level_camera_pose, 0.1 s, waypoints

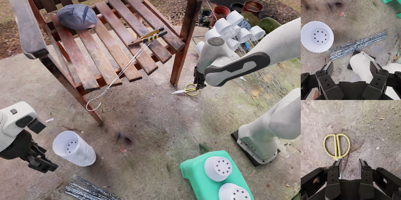R 279 829 553, 0 100 -1, 17 -1 -99, 34. L -309 526 81, 20 97 -16, 76 -26 -59, 73. Camera 969, 0 88 48, 100 0 0
R570707388500600499517499401034 L423632270520597484576474441073

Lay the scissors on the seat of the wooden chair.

R570715396500600500520500402035
